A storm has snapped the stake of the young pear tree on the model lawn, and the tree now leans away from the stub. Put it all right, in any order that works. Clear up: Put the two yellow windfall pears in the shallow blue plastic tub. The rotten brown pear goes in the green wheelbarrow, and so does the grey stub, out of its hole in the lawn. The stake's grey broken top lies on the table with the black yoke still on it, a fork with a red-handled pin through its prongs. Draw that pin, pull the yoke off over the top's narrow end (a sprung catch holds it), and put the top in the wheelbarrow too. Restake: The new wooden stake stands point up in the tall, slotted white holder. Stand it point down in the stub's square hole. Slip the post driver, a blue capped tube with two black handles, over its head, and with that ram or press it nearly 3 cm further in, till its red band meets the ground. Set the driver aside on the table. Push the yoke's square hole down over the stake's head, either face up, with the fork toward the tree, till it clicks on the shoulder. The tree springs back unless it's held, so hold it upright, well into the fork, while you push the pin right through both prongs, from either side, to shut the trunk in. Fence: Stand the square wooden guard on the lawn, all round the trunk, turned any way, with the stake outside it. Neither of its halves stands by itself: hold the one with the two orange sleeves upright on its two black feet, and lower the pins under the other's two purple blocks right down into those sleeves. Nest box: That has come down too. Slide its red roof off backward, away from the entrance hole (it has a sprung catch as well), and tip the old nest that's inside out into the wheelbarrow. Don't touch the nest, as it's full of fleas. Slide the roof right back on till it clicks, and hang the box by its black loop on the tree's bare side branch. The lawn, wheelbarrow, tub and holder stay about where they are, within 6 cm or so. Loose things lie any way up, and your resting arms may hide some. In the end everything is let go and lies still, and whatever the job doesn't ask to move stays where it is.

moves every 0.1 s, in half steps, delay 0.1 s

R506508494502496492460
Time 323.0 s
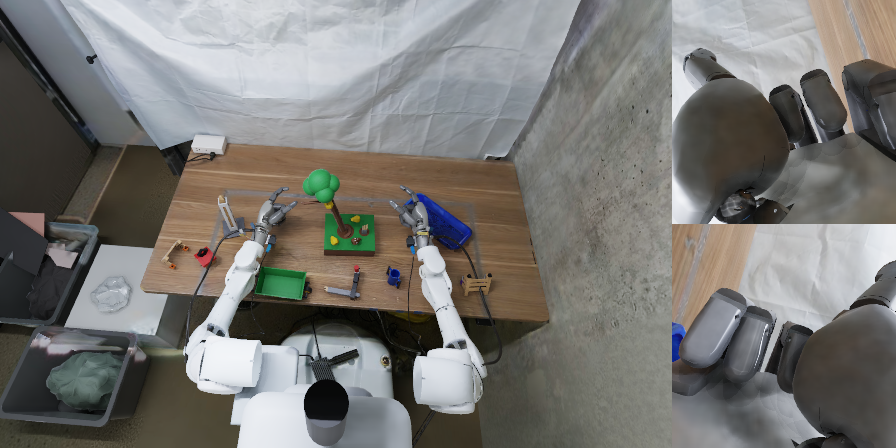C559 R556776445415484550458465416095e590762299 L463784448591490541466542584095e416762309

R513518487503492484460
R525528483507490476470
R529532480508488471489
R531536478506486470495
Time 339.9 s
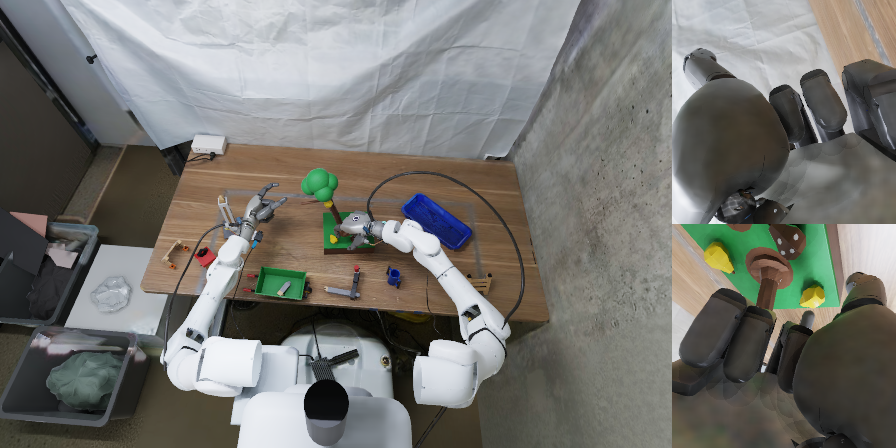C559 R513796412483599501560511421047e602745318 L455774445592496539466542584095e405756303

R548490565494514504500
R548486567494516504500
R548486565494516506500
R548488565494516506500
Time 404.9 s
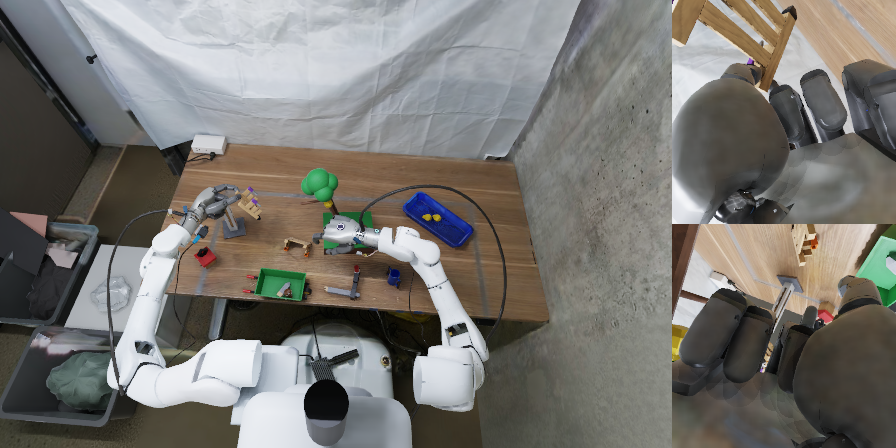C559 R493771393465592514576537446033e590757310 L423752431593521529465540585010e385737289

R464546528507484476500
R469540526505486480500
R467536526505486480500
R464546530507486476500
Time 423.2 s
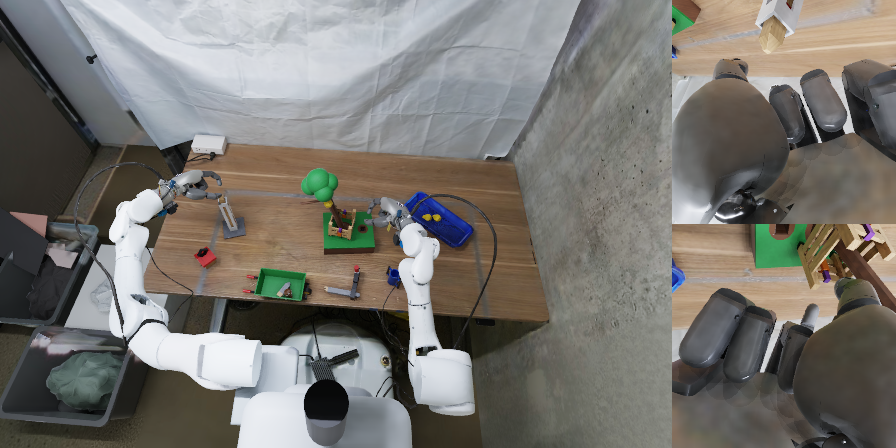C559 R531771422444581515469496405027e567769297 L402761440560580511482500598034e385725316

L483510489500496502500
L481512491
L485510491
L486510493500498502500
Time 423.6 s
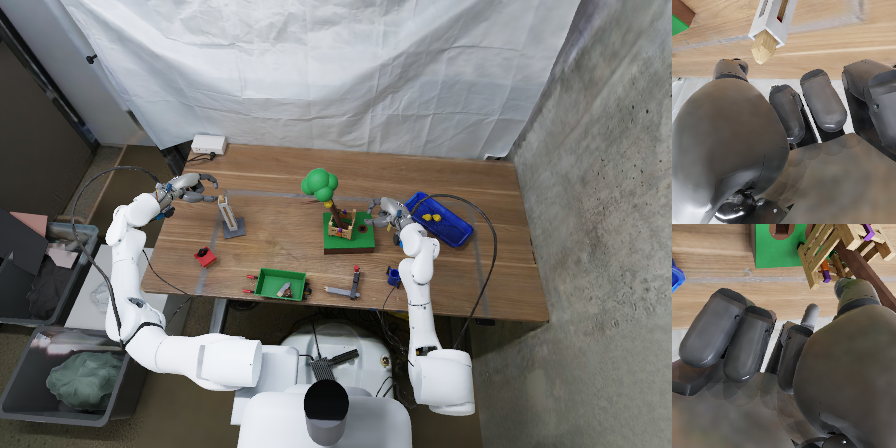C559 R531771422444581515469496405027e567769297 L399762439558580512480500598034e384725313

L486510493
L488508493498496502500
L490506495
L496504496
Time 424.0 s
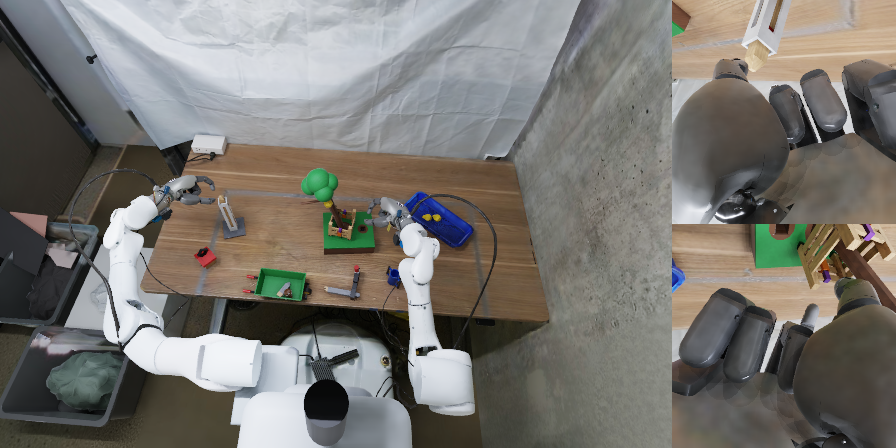C559 R531771422444581515469496405027e567769297 L396764437557581513478500598034e383724312

hold
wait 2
L504506500
L508510502
L512516501
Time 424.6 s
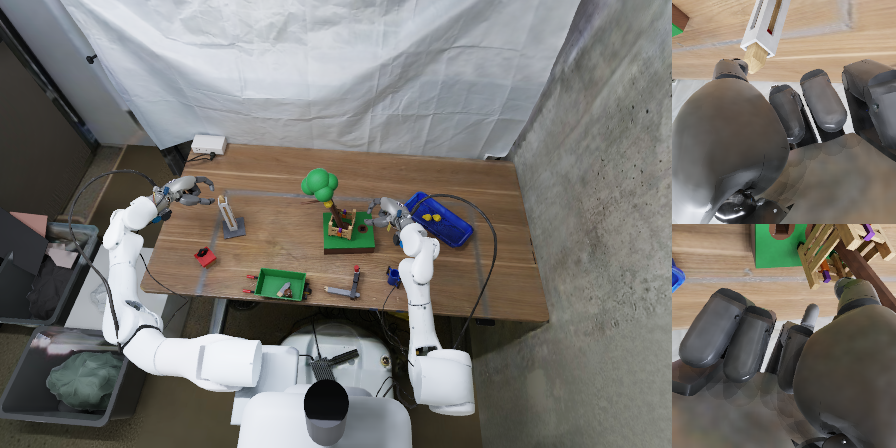C559 R531771422444581515469496405027e567769297 L396764437557581513478500597034e383724312

L516520501
L516524503
L516522503
L512514501
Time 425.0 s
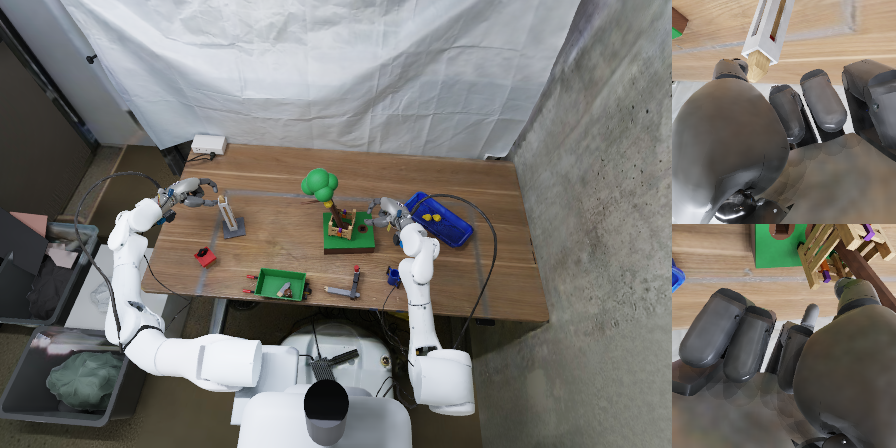C559 R531771422444581515469496405027e567769297 L399768438557581513478500598034e384726312

L510510501
L510514501
L510516501
L512516501
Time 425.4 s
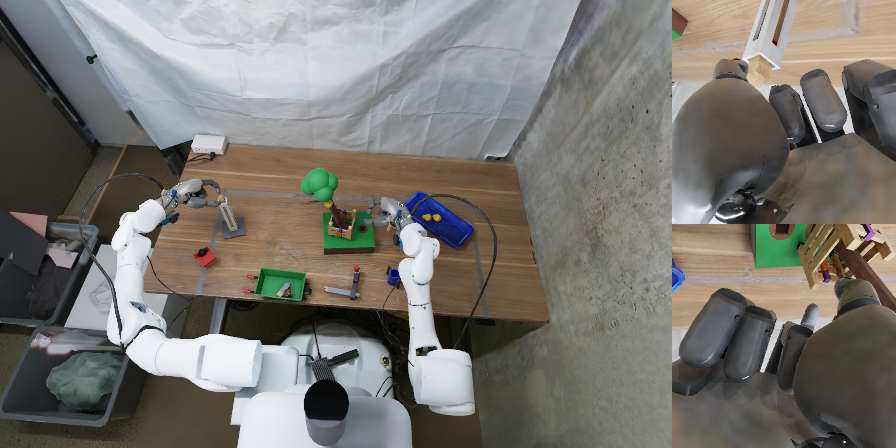C559 R531771422444581515469496405027e567769297 L400769438557581513478500598034e384727312

L512514503
L510510501
L506506500
hold
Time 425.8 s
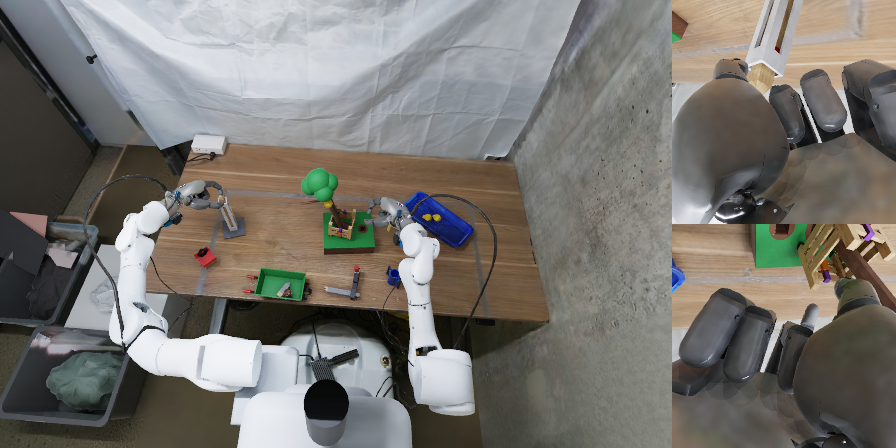C559 R531771422444581515469496405027e567769297 L402772439557581513478500598034e385728312

L500502500500500500464
L500502500500500500464
L500502500500500498487
L500502500500500500487
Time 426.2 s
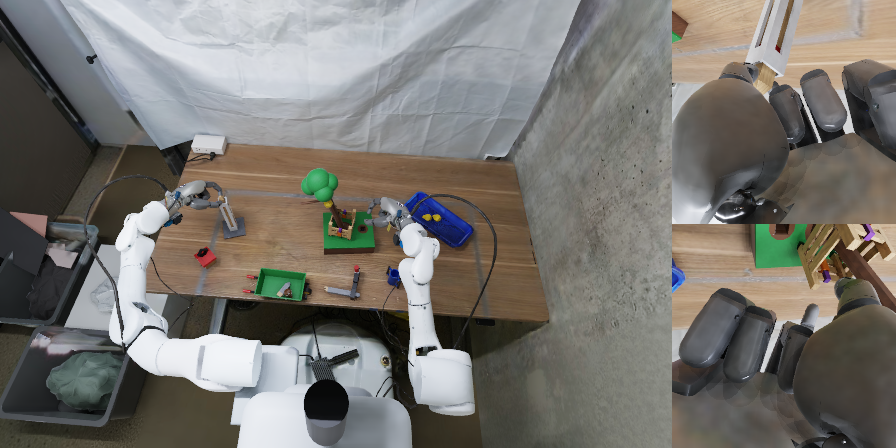C559 R531771422444581515469496405027e567769297 L402772439557581513478500598015e385728312

L500502500500500500487
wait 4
R488494495502492504511 L500486500
R475486487506484508511 L502472500
R465480480511478509506 L500452500
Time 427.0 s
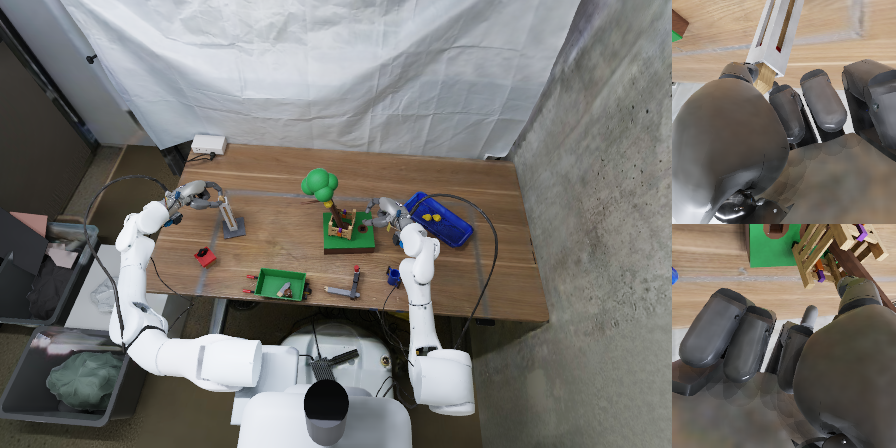C559 R529769421441580514473496404034e568769296 L402771438557581513478500597015e384727312

R461480476511474511500 L500438502
R460472472511472515500 L500434502
R466466470511474517500 L500434502
R472460466511476519500 L500434500
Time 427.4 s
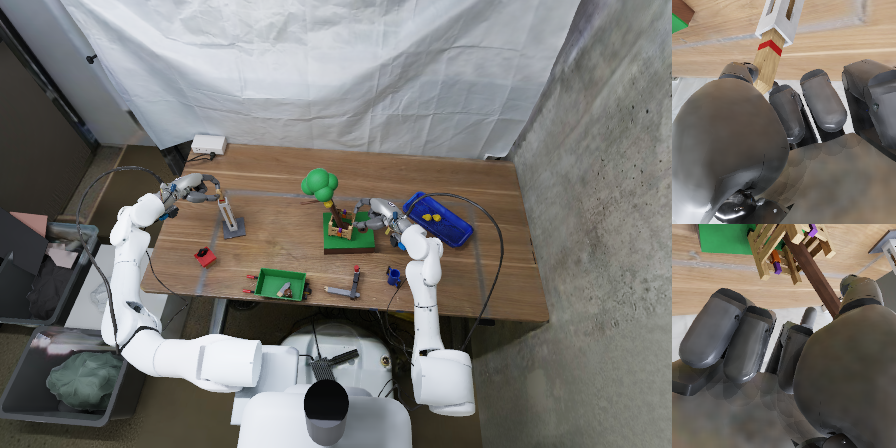C559 R519763415431572507492502400036e569769294 L402760438558581513478501597015e382723310

R472456464511478521500 L500434500
R478448461511480523500 L500434502e498490502
R482440459509480525500 L500434502e500496504
R490434459508482528500 L502428504
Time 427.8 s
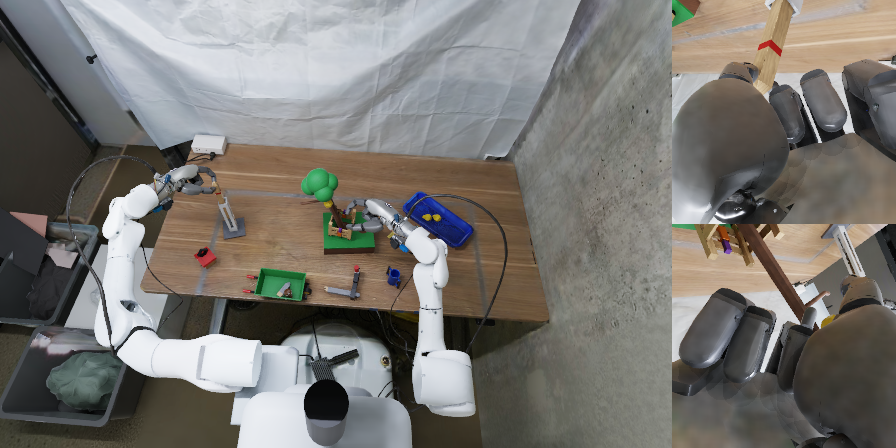C559 R513753407420560500507510401036e569770293 L402750438557581512478501598015e381720310

R494430460508482528500 L500424504
R502424462508484530500e504500498 L500428502
R508418463508486532500e506500498 L500430502
R512430471507490526500 L500430502e503496514
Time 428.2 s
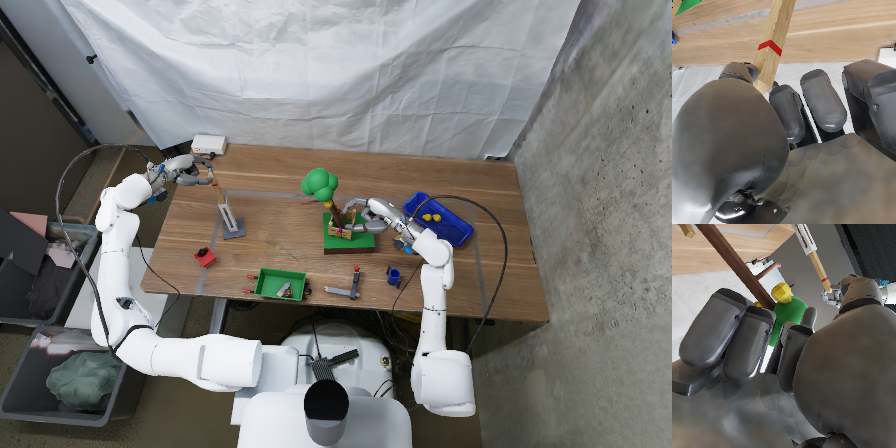C559 R512737398409541492517518403036e569770292 L402738438557581512478501598015e380717311

R511444475505492520500 L500430502e505500518
R505468488503496512500 L502422504
R502488496 L500422504
L498430502502500498490
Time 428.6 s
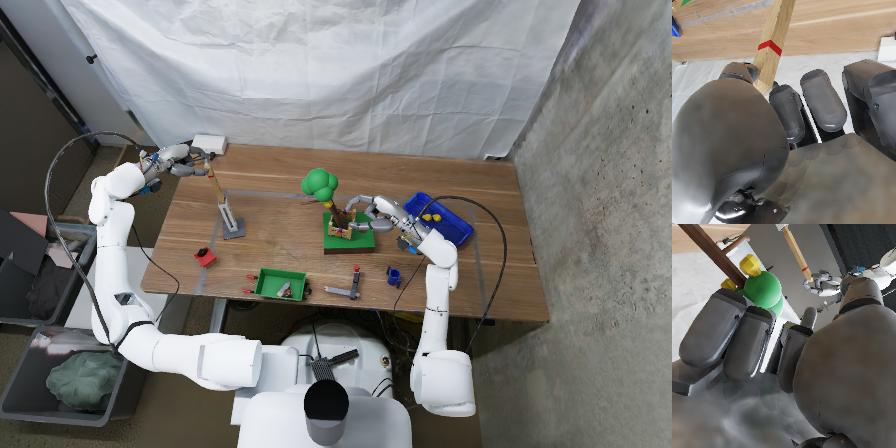C559 R513728394406531489519523405036e568770292 L402726438557581512478501598015e381716313

L498438500
Re514498499 L486458499493498488490e508498528
Re514498499 L476476495489498479490e512504531
L468490496486498469490
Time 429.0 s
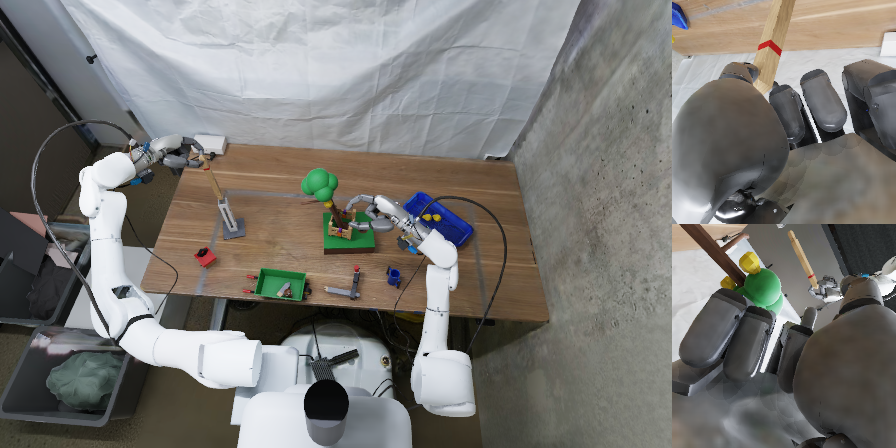C559 R514728395405530489518524405036e569770292 L401718437562578509478506597015e381713317

L462496496482496467490
L466504494480496467490
L474504494482496467490
L499510488482496467490
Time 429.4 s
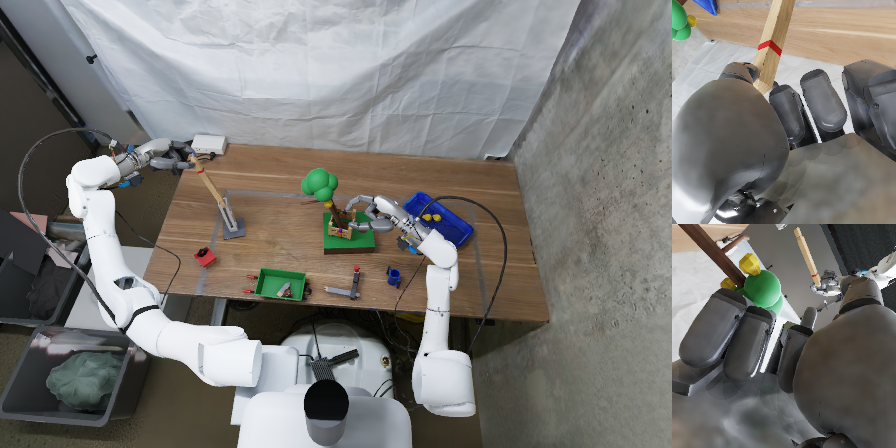C559 R513728394405531489519524405036e569770292 L395719435577563501480524595015e383713322

L521516483480496467490e493504480
L541524476480498467490e488510465
L547538473478498471490
L555542473476498471490
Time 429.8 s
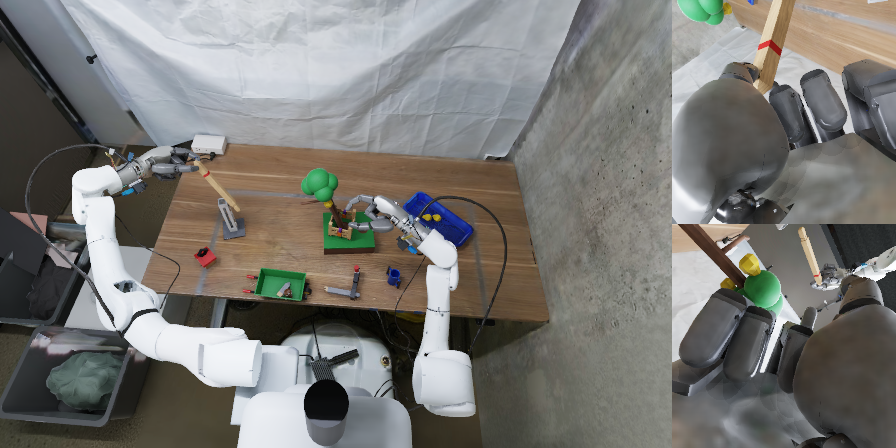C559 R513728394405531489519524405036e570770292 L400721432591542496486540591015e383715319

L555534473478498471490
L554532471480498469490
L554532471480498469490
L554532471478498469490
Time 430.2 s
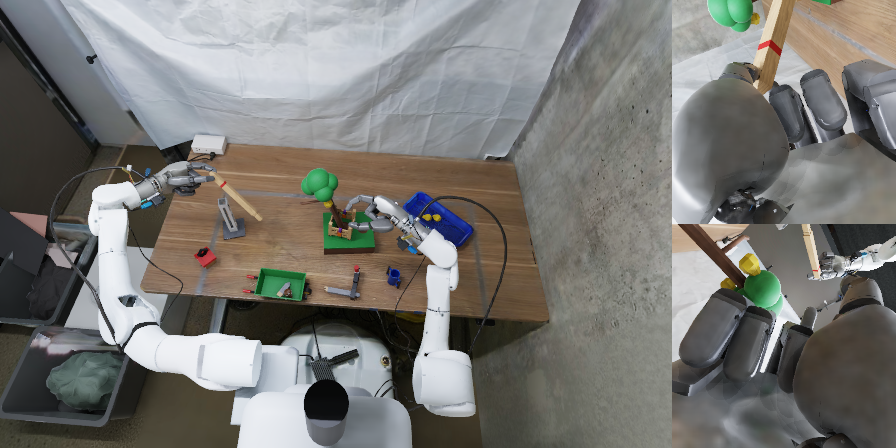C559 R513728394405531489519524405036e570770292 L411727427598520493495555583015e382722313

L554528471478500469490
L554528471480500467490
L553528473480498467490
L555530473480498469490e510538463
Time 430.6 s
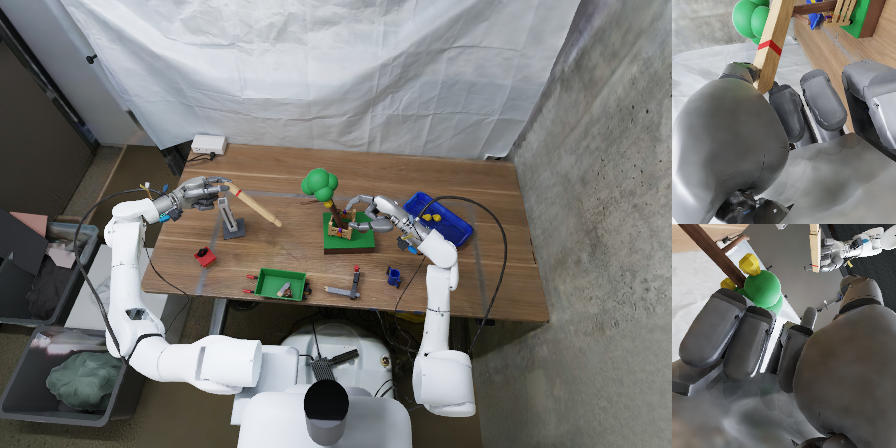C559 R513728394405531489519524405036e570770292 L422733422600495493509567574015e384730307

L554526471480498469490e512538463
L554530471480498469490
L554530471480498469490
L554528471480498469490
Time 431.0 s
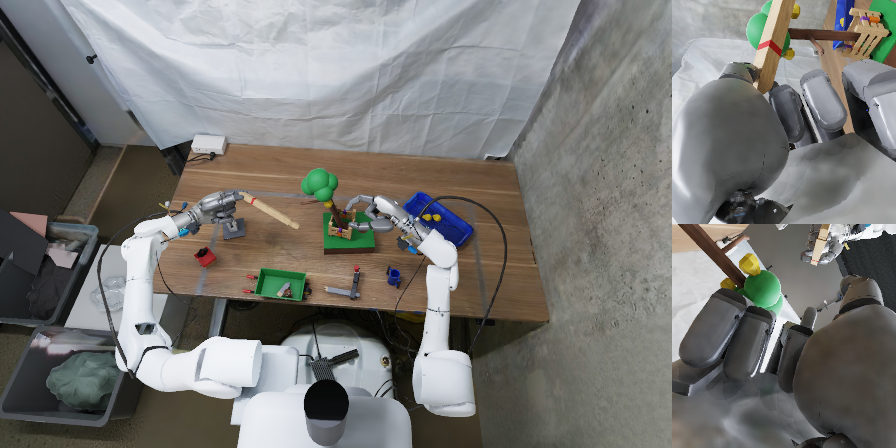C559 R513728394405531489519524405036e570770292 L433738417596472497524573564015e387738300

L554526471480498467490
L554526471480498467490
L554526471480498467490
L554526471480500469490
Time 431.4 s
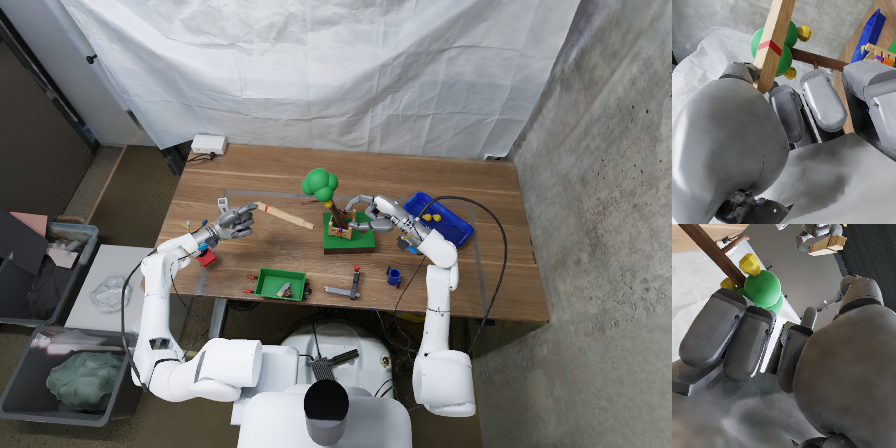C559 R513728394405531489519524405036e570770292 L443744412587450504540574554015e394748293

L555526473480500469490
L557526473480498467490
L556528471480498467490
L556528469480498467490
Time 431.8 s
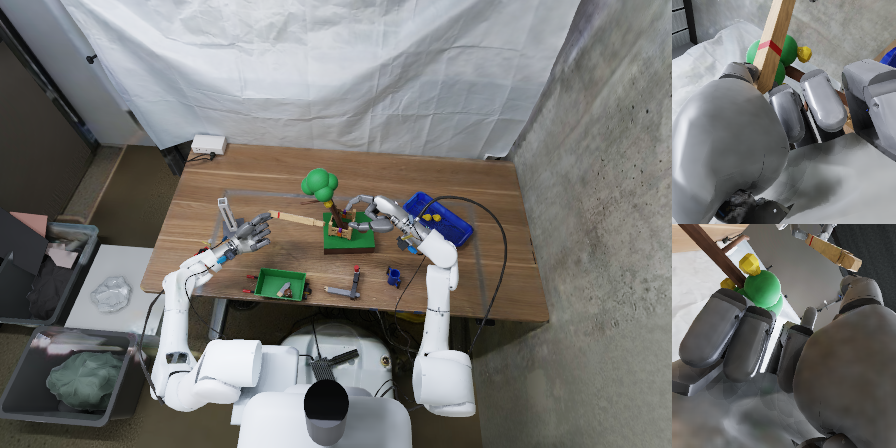C559 R513728394405531489519524405036e570770292 L454749407573433514556570545015e403757286

L556528471480498467490
L563526472480500467490
L567524474480500467490
L571516478480500469490
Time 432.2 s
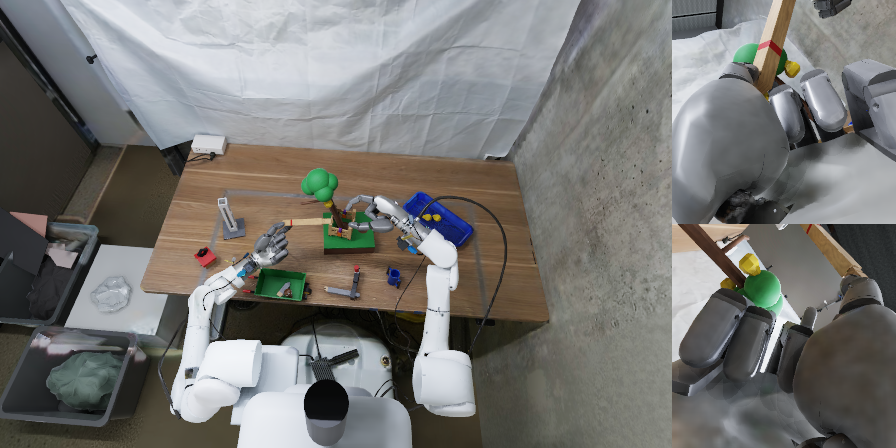C559 R513728394405531489519524405036e570770292 L465754403555421525571561536015e414764279

L575512482480498471490
L553506489489498479490
L547504489491500482490
L542504494491498482490
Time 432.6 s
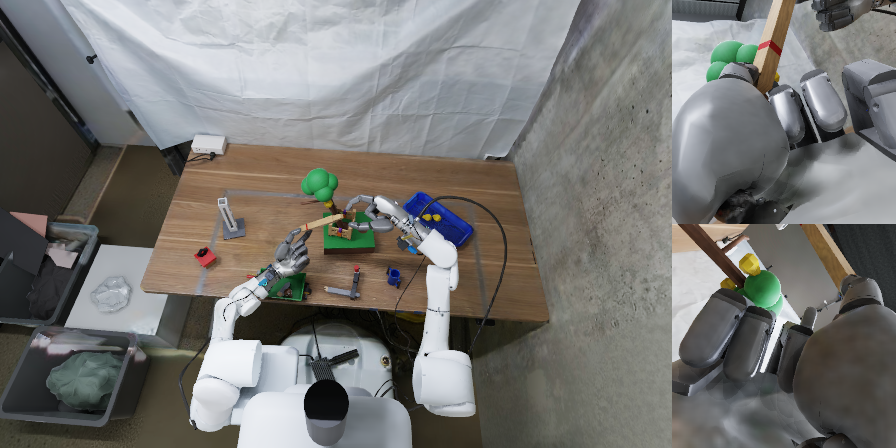C559 R513728394405531489519524405036e570770292 L478757400540416535580551531015e425768273

L544504491491500482490
L536502492491500486490
L520500497494498492490
L516500497496498492490
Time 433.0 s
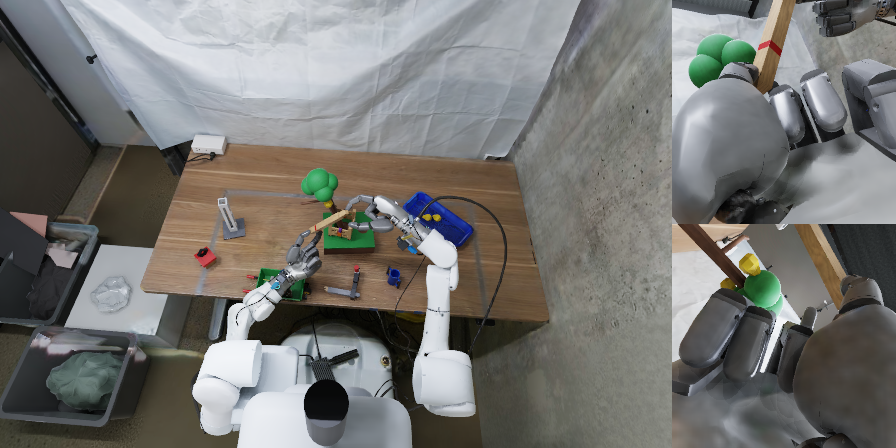C559 R513728394405531489519524405036e570770292 L485758399532414541585545528015e432769270

L514498497498500492490e508500494
L516500497498500492490e506500496
L514502497496500494490
L514502497496500494490
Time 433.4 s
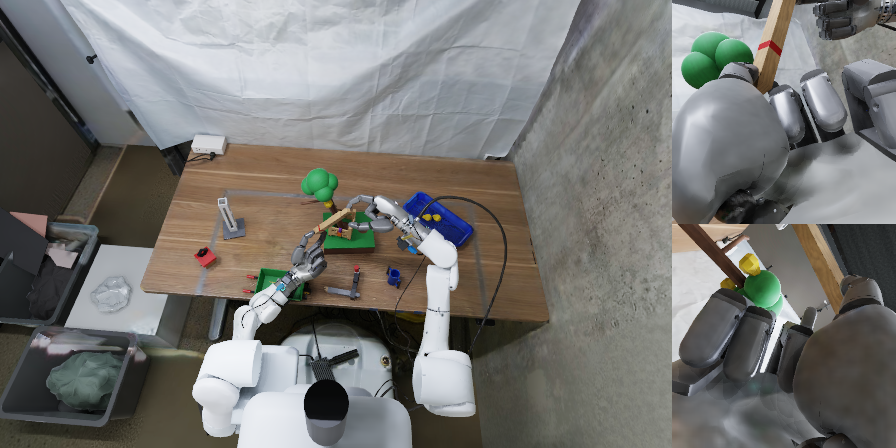C559 R513728394405531489519524405036e570770292 L488758398527414543587541527015e434769269

L514500497498498494490
L510498497
L506500498
hold
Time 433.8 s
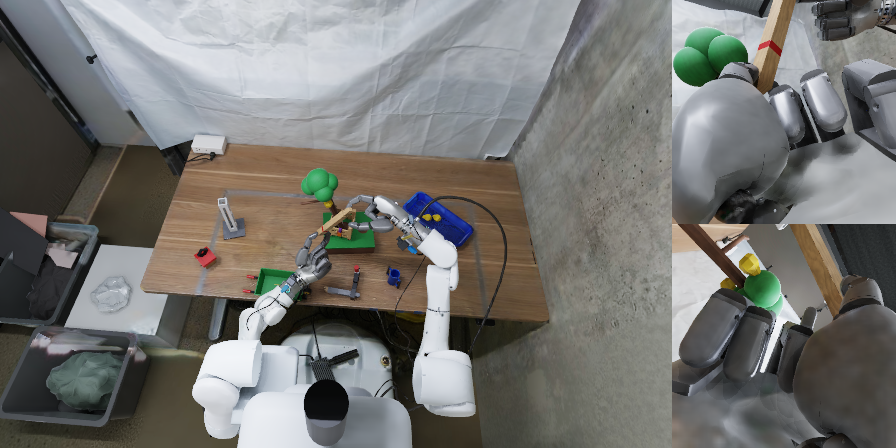C559 R513728394405531489519524405036e570770292 L491759397525414545588539527015e436769268

L498496500
L496496500
L496498500
L498498502
hold
R490504501
R480508499
R474510498500498500500
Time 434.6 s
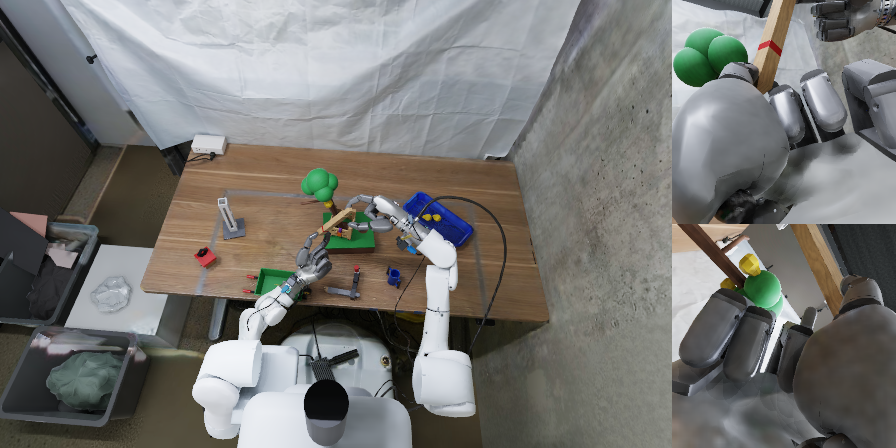C559 R512728395405531489519523405036e570770291 L491758397524414545588539527015e437769268

R474508498
R478506499502498500500
R484506499
R486504499
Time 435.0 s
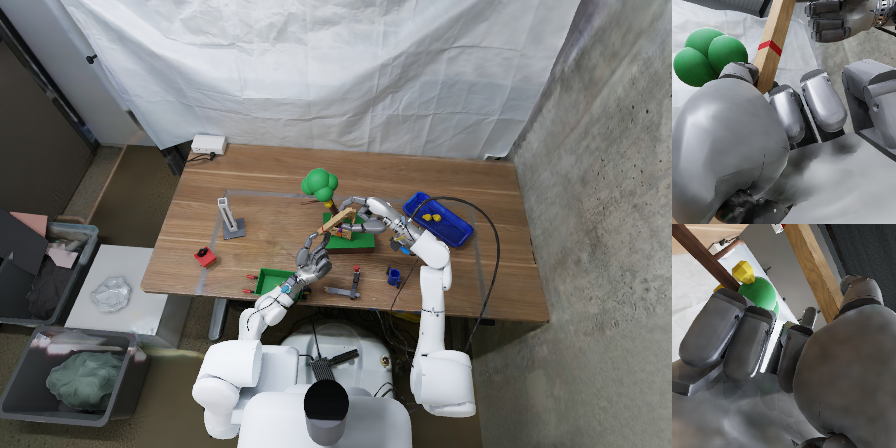C559 R508730394406531488520524405036e568770291 L491758397524414545588539527015e437769268

R486504499
R484504499500498500500
R486504499
R492502500
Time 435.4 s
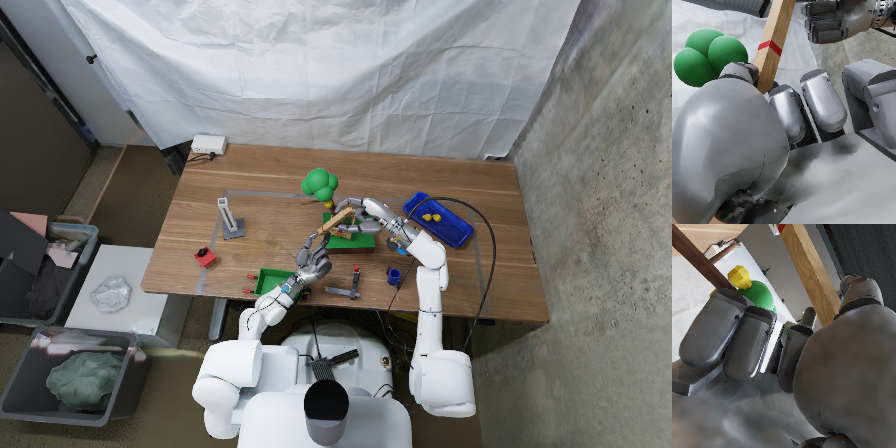C559 R505731394406531487521524405036e567770291 L491758398524414545588539527015e437769268

hold
R500500500502500502462
R500500500502500502462
R500500502500500500486
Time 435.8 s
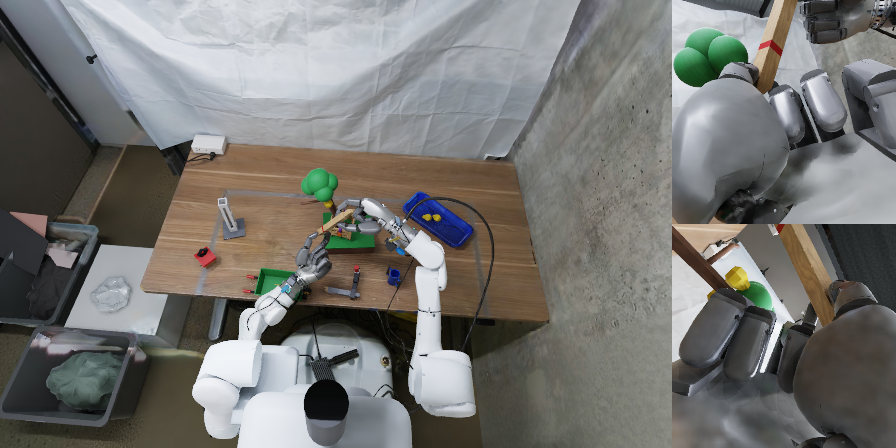C559 R505731394406531487521525405016e567770291 L491758398524414545588539527015e437769268

R500500502500500500486
R500500500500500500486
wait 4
L500500500498500498528
L500500500498500498528
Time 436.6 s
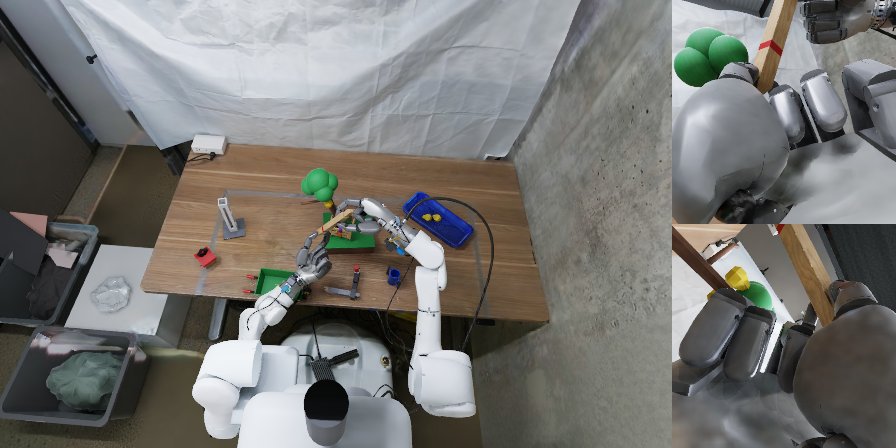C559 R505731394406531487521525405016e567770291 L491758398524414545588539527017e437769268

L500500498500500500520
L500504498
hold
hold
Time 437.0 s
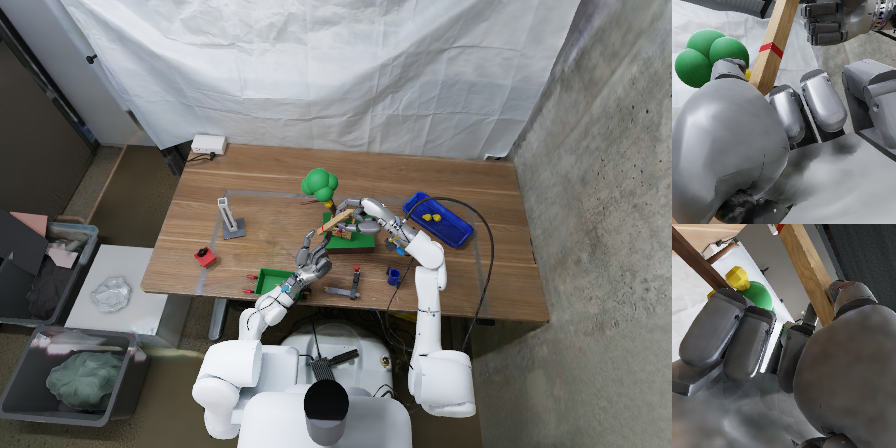C559 R505731394406531487521525405016e567770291 L491758398524414545588538527038e437769268

hold
L496510492
L491518482
L487530475
L484534471
R515496521496504492490 L484534473
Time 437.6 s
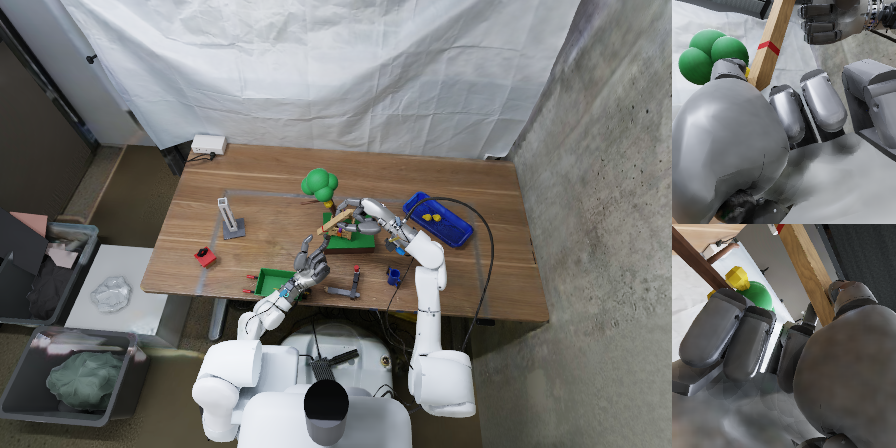C559 R505731394406531487521525405016e567770292 L489761394524414544588538527038e435768266

R529494544493508486490 L487530475
R542486560495510482490 L493518486
R544486564495510480490 L498508496
R542486560495510480490
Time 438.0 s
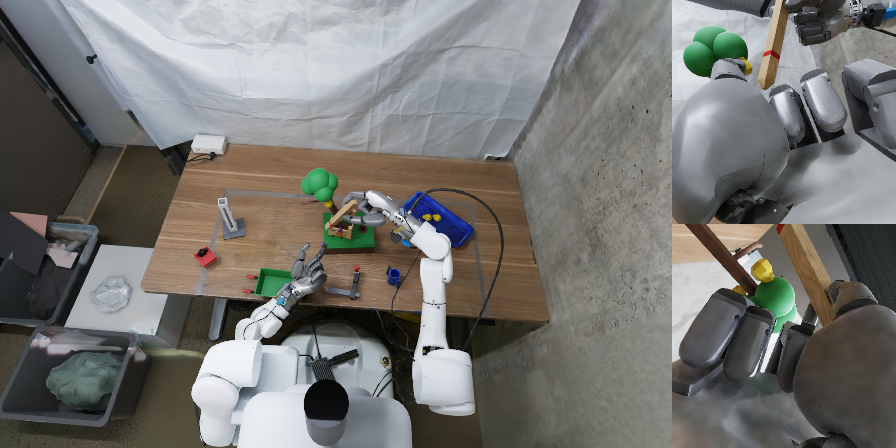C559 R510731402408539490518518403016e571768298 L487766390524414545588539527038e434767263

R541498558495510480490
R542512560493510480490
R533516548493508486490e540478532
R526528539495506488490e535482518
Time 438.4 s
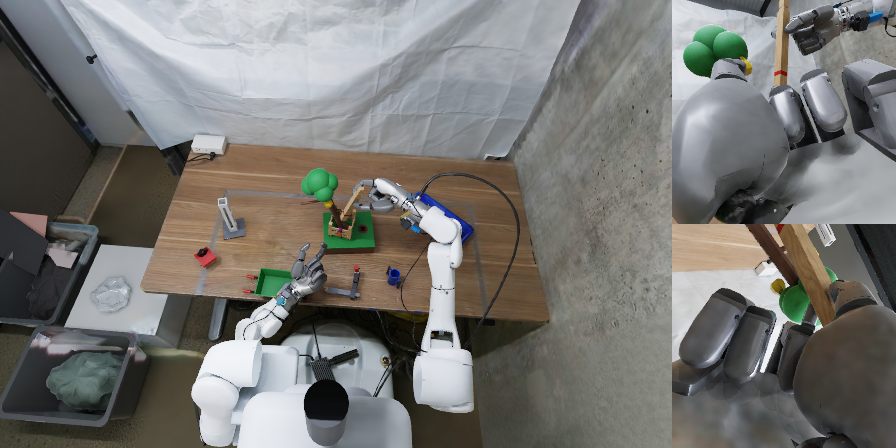C559 R518732413414550494513511401016e576764307 L487766390524414545588539527038e434767263

R522550535495506486490
R522556535495506488490
R522554533495504490490
R524558535495506488490
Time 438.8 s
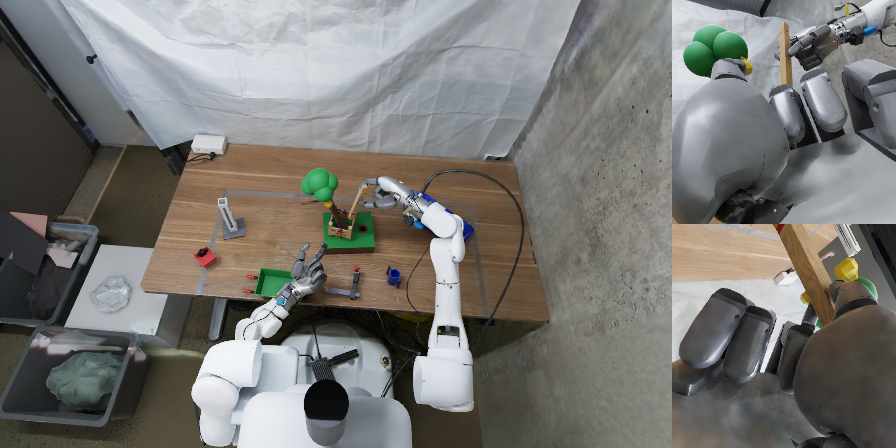C559 R522741420417556495510507401016e581762309 L487766390524414545588539527038e434767263

R522556535495506488490
R520556533495506488490
R522558535495506488490
R522554533495504490490
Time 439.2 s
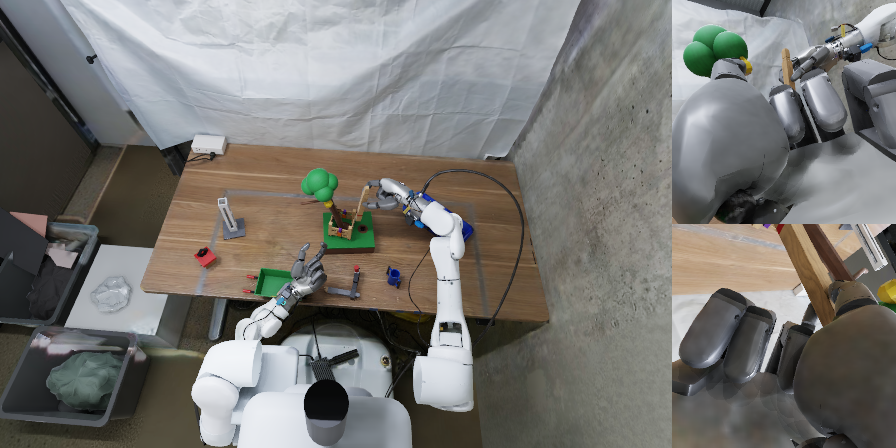C559 R526753426422563497506503400016e583761311 L487766390524414545588539527038e434767263

R517550525498504492490
R511546517498502494490
R507542510
R507534510498502496490
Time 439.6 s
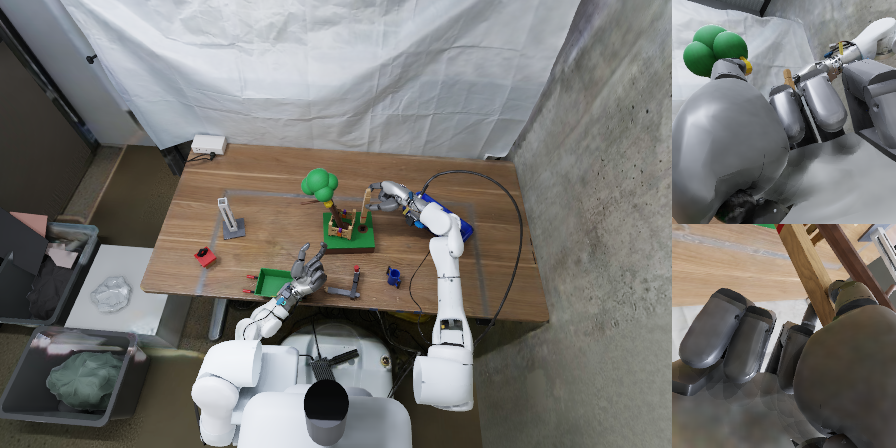C559 R529763431425566497505500400016e583760312 L487766390524414545588539527038e434767263

R506522508
R502516504e512496497
R502518502e512498497
R502520500
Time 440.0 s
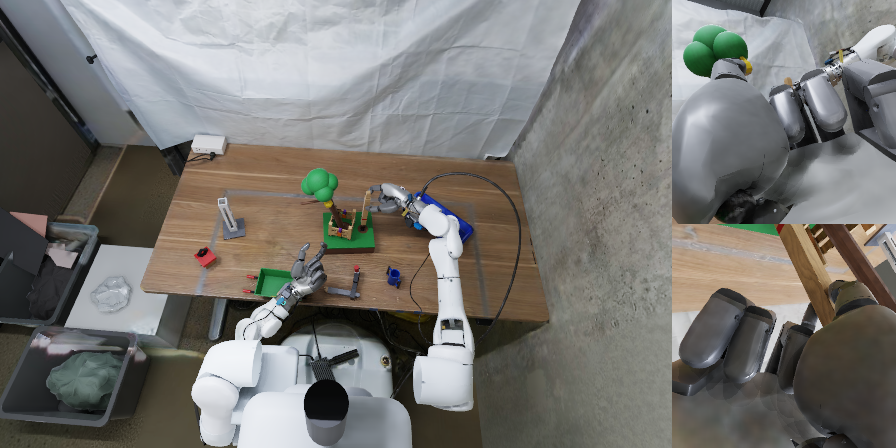C559 R530767432426567497503500400016e584759312 L487766390524414545588539527038e434767263

R500518500
R500518500
R502518500
R502514500
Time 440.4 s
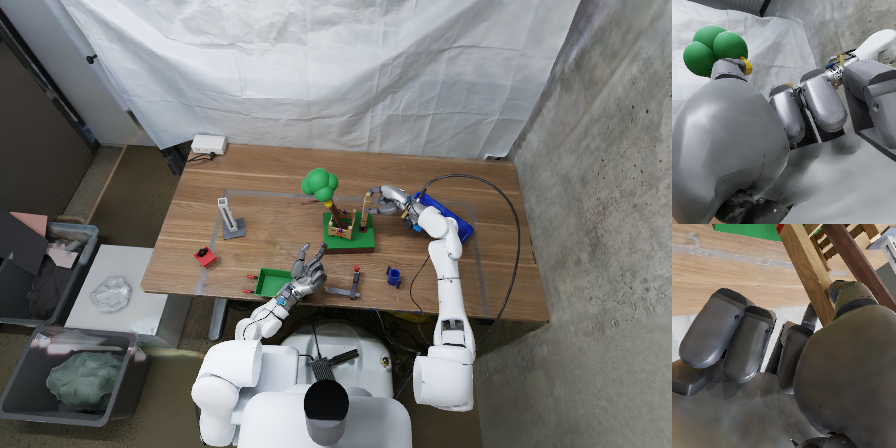C559 R530770432426567497504500400016e585759312 L487766390524414545588539527038e434767263

R502508500
hold
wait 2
R500508500498498500490
R500512500498496500490
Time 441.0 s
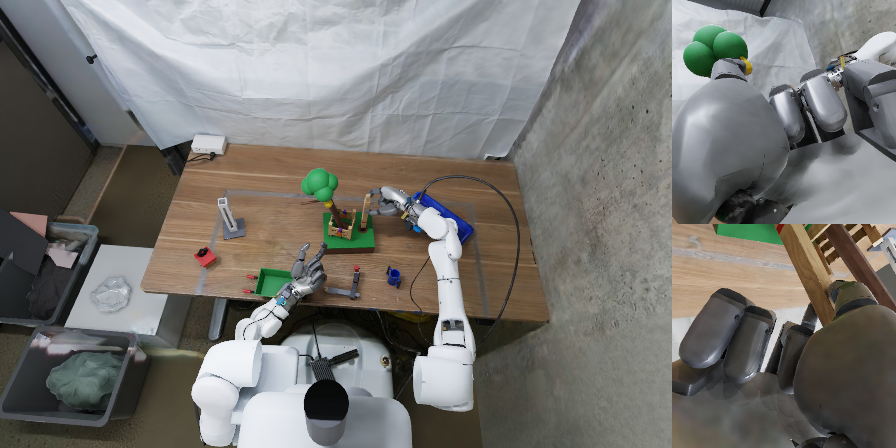C559 R530772432426567497504500400016e585759312 L487766390524414545588539527038e434767263

R500512502496494498490
R500510504
R500510504
R500512502
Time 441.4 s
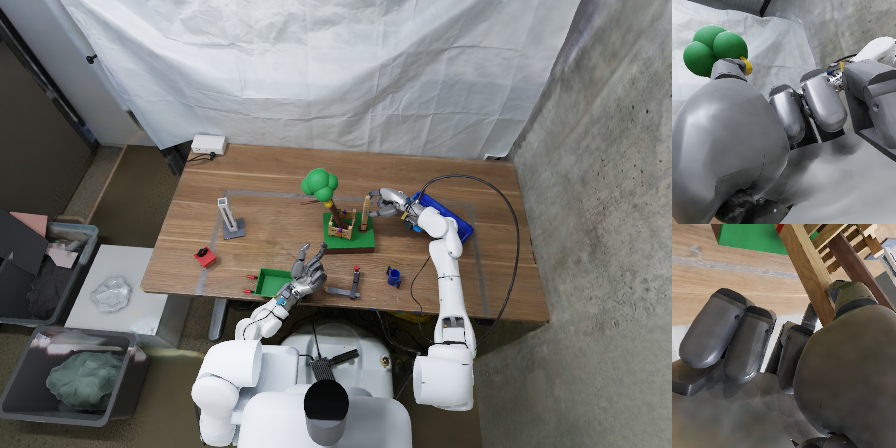C559 R530775432427568493507497400016e585758313 L487766390524414545588539527038e434767263

R500510502
R500510500
R500512500
R500514500
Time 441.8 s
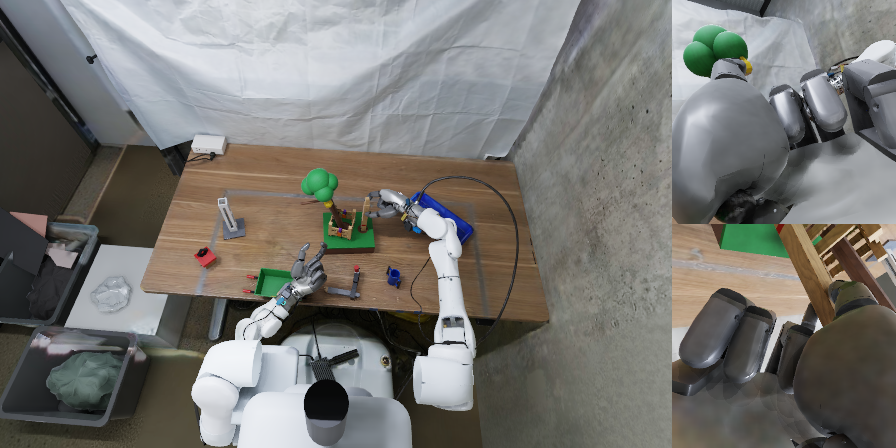C559 R530777432427568494507498400016e585758313 L487766390524414545588539527038e434767263

R500512500
R500512500
R500516500
R500520500
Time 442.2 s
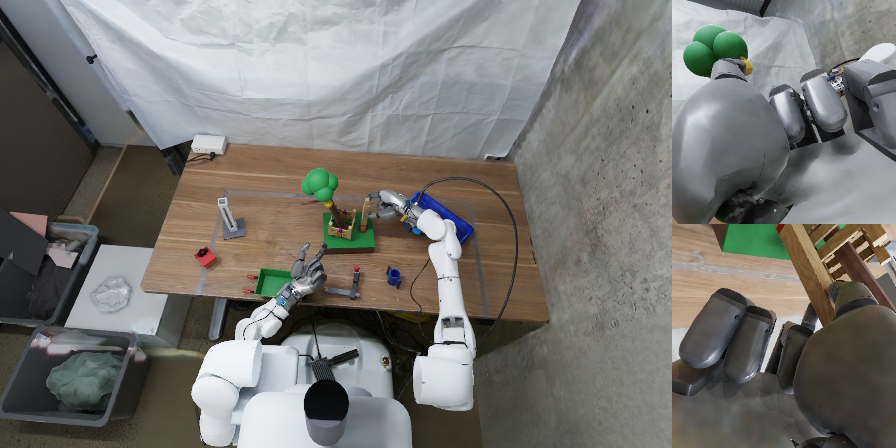C559 R530779432426567494507498400016e585759313 L487766390524414545588539527038e434767263

R500512498
R500506498
R500506498
R500506498
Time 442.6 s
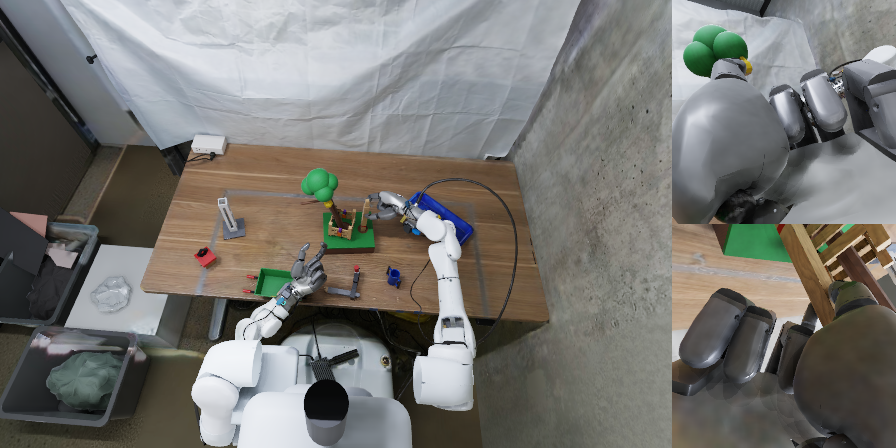C559 R530780432426567494507498400016e585759313 L487766390524414545588539527038e434767263

R500506498
R500506498
R500506498
R500506498
R500506500498500500540 L505488484506502508518
R500506500498500500540 L508476469513502513518
R510510499498500500540 L509462455519502519509
R518506503502500502518 L511454447523504523500
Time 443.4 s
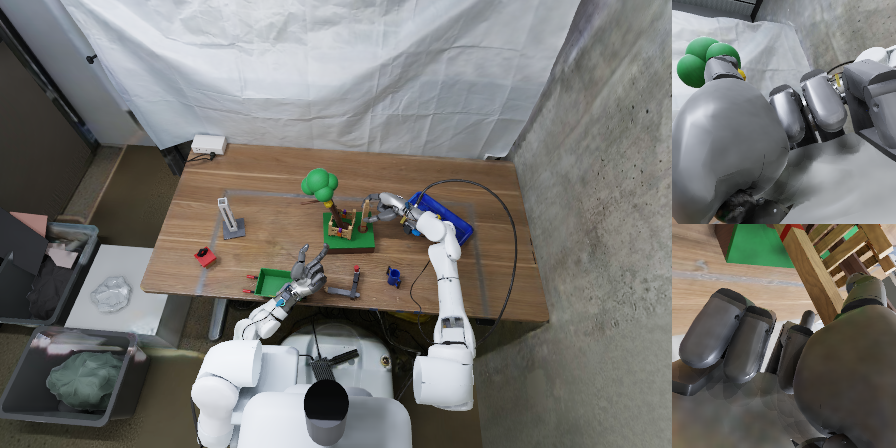C559 R531782432427568493507497400051e585759313 L488763386531413539586543528054e432766261

R516502503502500502508 L506468464517502515500
R526504506 L506468464517502515500
R532506506 L511462451521504521500
R528506506 L506468464515502513500
